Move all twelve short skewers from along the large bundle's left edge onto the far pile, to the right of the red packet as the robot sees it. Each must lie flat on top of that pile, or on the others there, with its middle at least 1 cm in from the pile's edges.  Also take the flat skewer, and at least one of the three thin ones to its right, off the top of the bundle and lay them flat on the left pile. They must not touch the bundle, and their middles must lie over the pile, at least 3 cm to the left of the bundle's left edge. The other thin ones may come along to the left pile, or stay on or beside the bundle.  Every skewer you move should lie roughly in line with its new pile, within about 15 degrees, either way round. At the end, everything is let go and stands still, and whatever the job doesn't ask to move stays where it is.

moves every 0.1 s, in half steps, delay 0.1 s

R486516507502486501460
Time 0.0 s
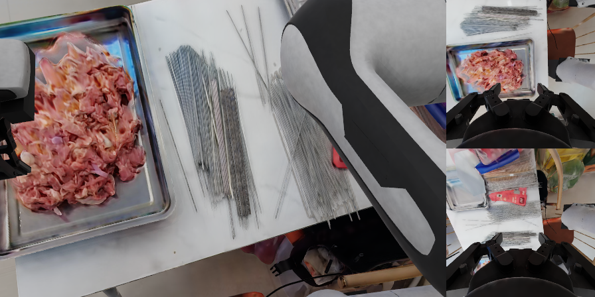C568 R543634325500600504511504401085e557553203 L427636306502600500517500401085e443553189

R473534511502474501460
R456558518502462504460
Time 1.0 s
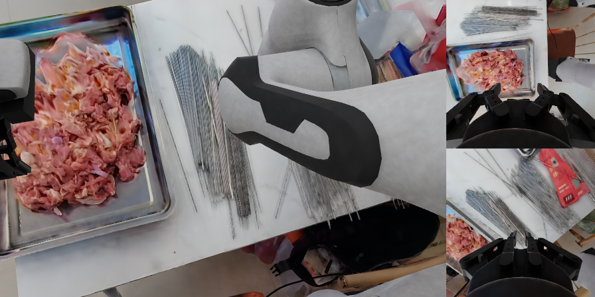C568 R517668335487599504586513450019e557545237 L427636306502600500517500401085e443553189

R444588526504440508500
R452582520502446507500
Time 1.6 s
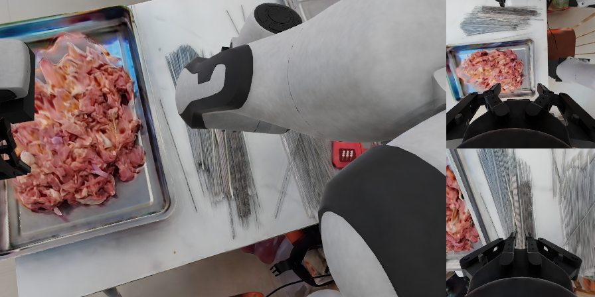C568 R503692340481598498598519505018e540549264 L427636306502600500517500401085e443553189

R492526504
R496510502
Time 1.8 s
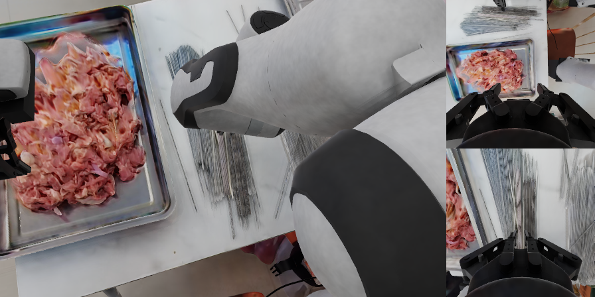C568 R502696340481598497598519509018e537550266 L427636306502600500517500401085e443553189

R497504500
hold
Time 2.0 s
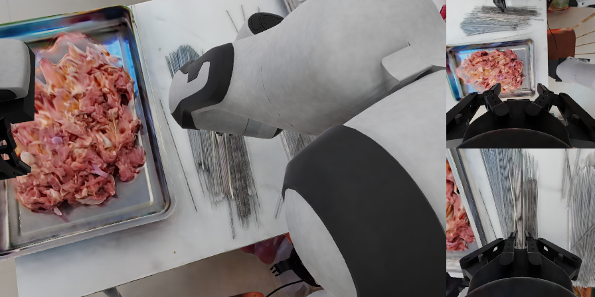C568 R502697340481598497598519509018e536551267 L427636306502600500517500401085e443553189

hold
hold
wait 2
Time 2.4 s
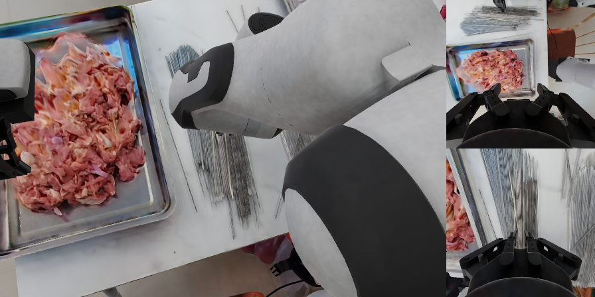C568 R502697340481598497598519509018e536551267 L427636306502600500517500401085e443553189

hold
R496512499
R491522495500498500500
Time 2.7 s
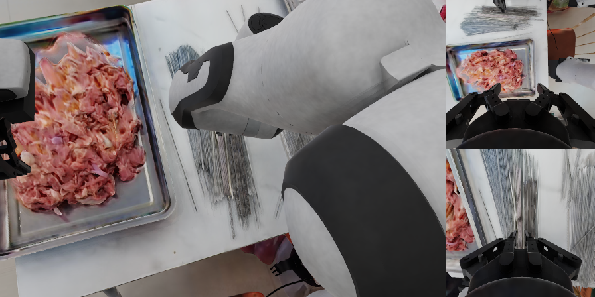C568 R501697340481598497598519509018e536551268 L427636306502600500517500401085e443553189

R490534494
R490534497500498500500
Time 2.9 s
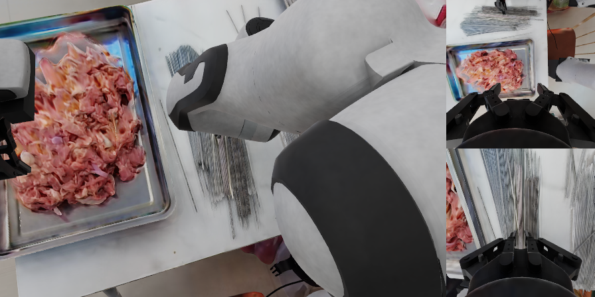C568 R500700339481598497598519510018e534552269 L427636306502600500517500401085e443553189

R493522499
R496512502
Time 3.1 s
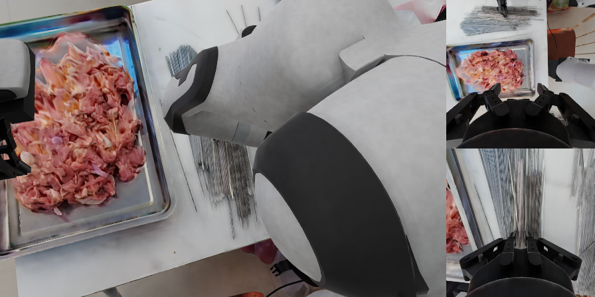C568 R500704339481598497598519510018e532554272 L427636306502600500517500401085e443553189

hold
hold
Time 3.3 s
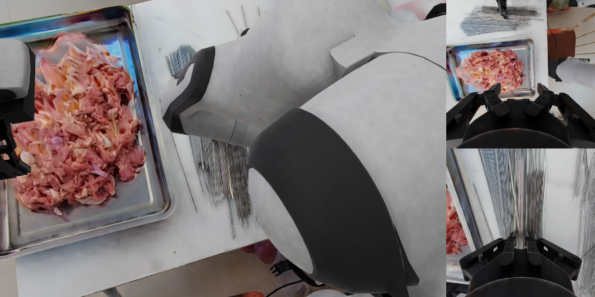C568 R499704339481598497598519510018e531554273 L427636306502600500517500401085e443553189

hold
hold
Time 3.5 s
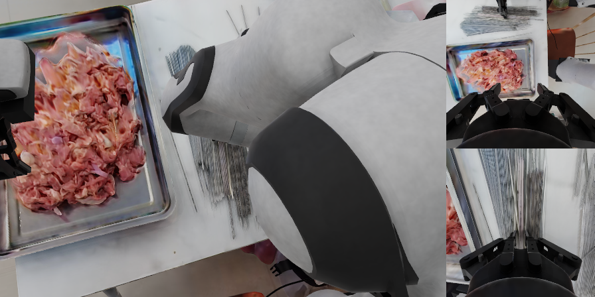C568 R499705339481598497598519510018e531554273 L427636306502600500517500401085e443553189

R500502500
R501504498
R500506500
R500506500
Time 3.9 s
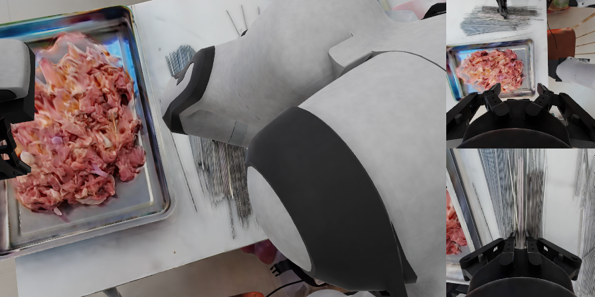C568 R499705339481598497598519510018e531554273 L427636306502600500517500401085e443553189

R497506500
R498504499
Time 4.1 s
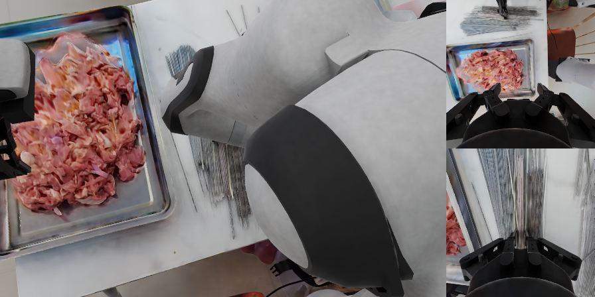C568 R499706339481598497598519510018e531555273 L427636306502600500517500401085e443553189

R500504500
R500506500
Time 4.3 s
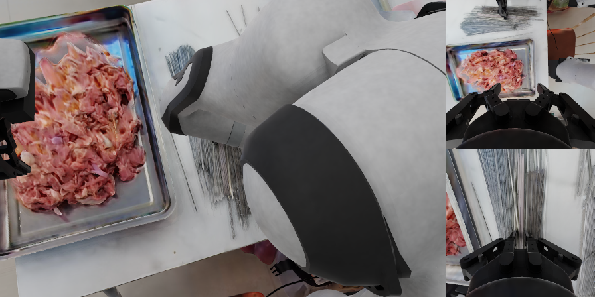C568 R499706339481598497598519510018e530555274 L427636306502600500517500401085e443553189

R500508500
R500508500
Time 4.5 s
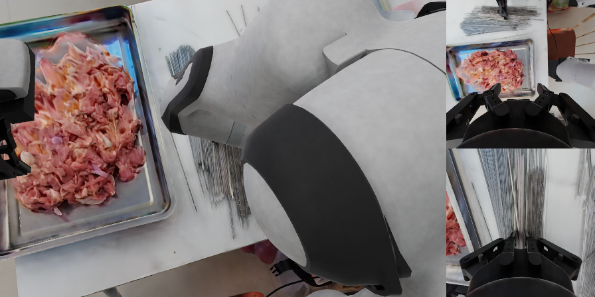C568 R499706339480598497597520510018e530555274 L427636306502600500517500401085e443553189

R500510500
R500508500
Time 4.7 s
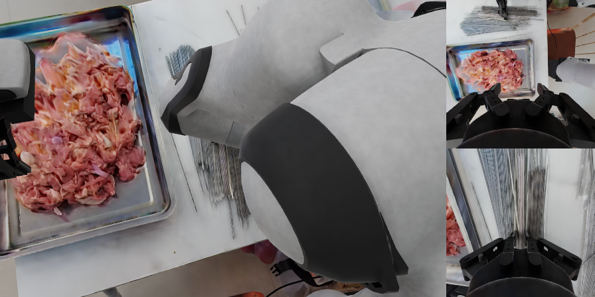C568 R499706339480598497597520510018e530555274 L427636306502600500517500401085e443553189

R500510500
R500500500
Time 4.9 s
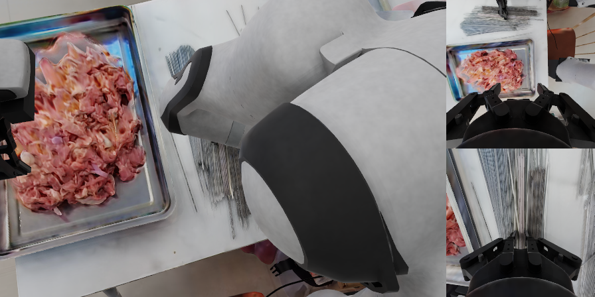C568 R499706339480598497597520510018e530555274 L427636306502600500517500401085e443553189

hold
hold
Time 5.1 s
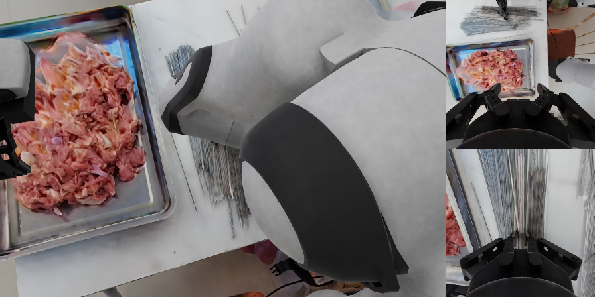C568 R499706339480598497597520510018e530555274 L427636306502600500517500401085e443553189

hold
hold
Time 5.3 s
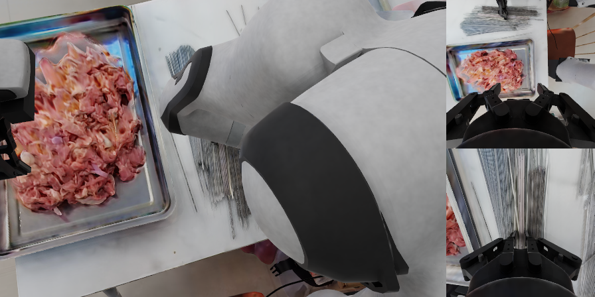C568 R499706339480598497597520510018e530555274 L427636306502600500517500401085e443553189

R500502500
R500504500
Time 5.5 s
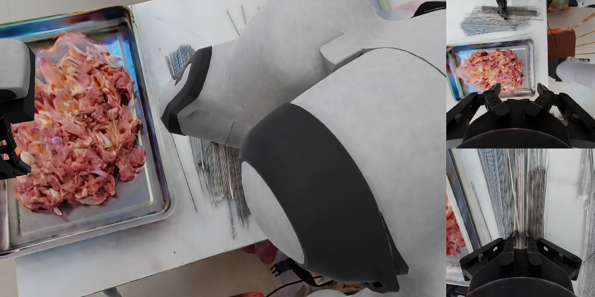C568 R499706339481598497598520510018e530555274 L427636306502600500517500401085e443553189

R500504500500500500482
R500504500500500500482
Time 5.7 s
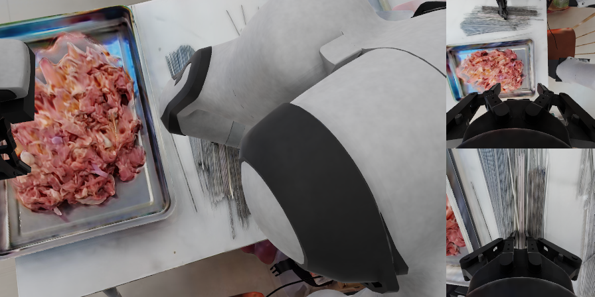C568 R499706339481598497598520510017e530555274 L427636306502600500517500401085e443553189

R501502498500500500485
R501500498500500500490
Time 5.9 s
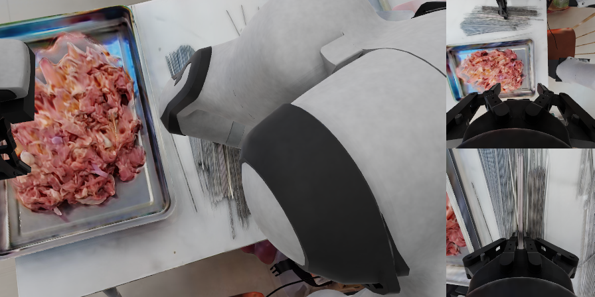C568 R499706339481598497598520510010e530555274 L427636306502600500517500401085e443553189

R504486498500500500490
R508472499500500500490
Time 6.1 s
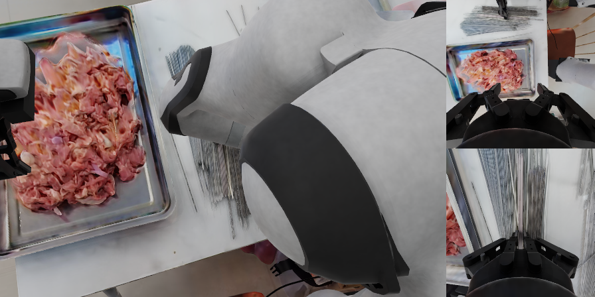C568 R499706339481598497598519510010e530555274 L427636306502600500517500401085e443553189

R527450499500500497490
R544440500499498494490
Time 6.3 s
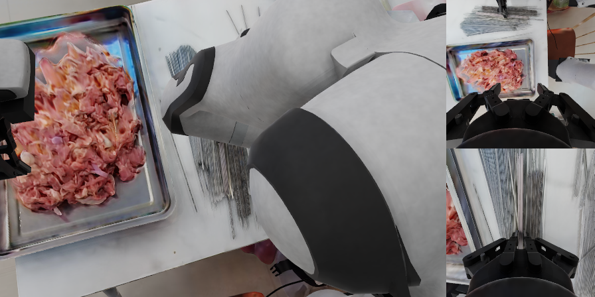C568 R500703339481598497598519510010e532553271 L427636306502600500517500401085e443553189

R582450498500496487490
R608464499501496483490
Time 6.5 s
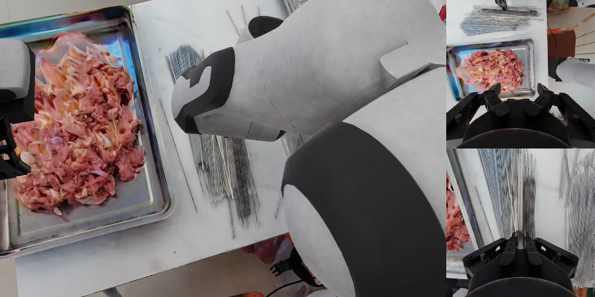C568 R506697339484599498598516511010e537550267 L427636306502600500517500401085e443553189

R626482499504496480490
R626488501504496480490
